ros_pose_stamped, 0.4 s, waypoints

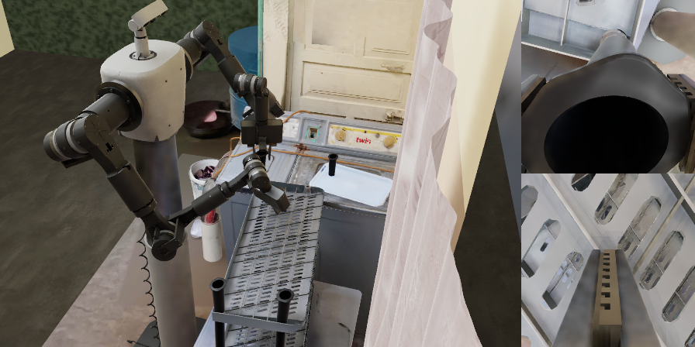R 500 -40 533, 19 39 -90, 91 -42 1, 0. L 395 81 661, 0 1 -100, -91 -41 0, 47. Camera 963 -1469 1715, -29 77 -56, 94 35 0
right_pose: {position: {x: 0.5004, y: -0.0397, z: 0.5329}, orientation: {x: -0.822, y: -0.525, z: -0.191, w: 0.113}}
right_gripper: {position: 0.0000}
left_pose: {position: {x: 0.3950, y: 0.0811, z: 0.6610}, orientation: {x: -0.841, y: 0.541, z: 0.005, w: 0.005}}
left_gripper: {position: 0.0465}

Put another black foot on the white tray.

right_pose: {position: {x: 0.4995, y: -0.0420, z: 0.5768}, orientation: {x: -0.852, y: -0.486, z: -0.170, w: 0.097}}
right_gripper: {position: 0.0413}
left_pose: {position: {x: 0.4215, y: 0.1078, z: 0.7002}, orientation: {x: -0.868, y: 0.497, z: 0.004, w: 0.005}}
left_gripper: {position: 0.0026}
